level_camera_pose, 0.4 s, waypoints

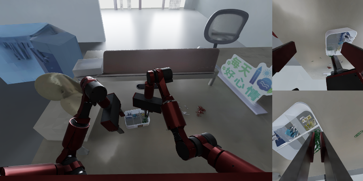R 59 650 447, 0 100 0, 95 0 -32, 9. L -80 590 355, 34 94 0, -1 0 100, 92. Base. Head 0 45. Camera 717, -1 71 71, 100 1 0
R515662362500600500595500468009 L480647339534594500499500600092 B500500500 E500500

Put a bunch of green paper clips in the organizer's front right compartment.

R514666361500600500595500468006 L480647339534594500498500600091
